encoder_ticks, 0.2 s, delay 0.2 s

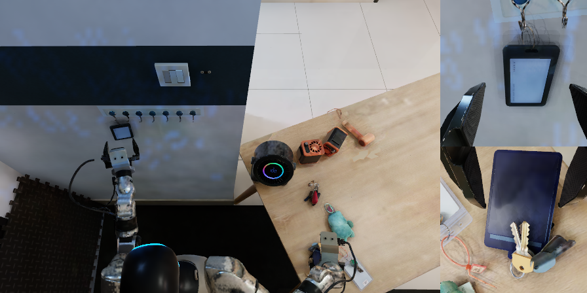R joints 47 -49 -48 11 21 40 51, 3 -474 52, 31 -20 -93, 25 96 -13, 70. L joints -42 9 3 -7 3 38 7, 451 154 229, 99 9 5, 9 -99 -12, 80. Camera -56 -124 1121, 45 -5 -89, -13 -99 -1
2579,1496,1500,2173,2289,2501,2623,70,1565,2150,2086,1970,2079,2481,2131,80

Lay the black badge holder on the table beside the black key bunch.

2672,1496,1415,2099,2313,2551,2653,71,1565,2150,2086,1970,2079,2481,2131,80
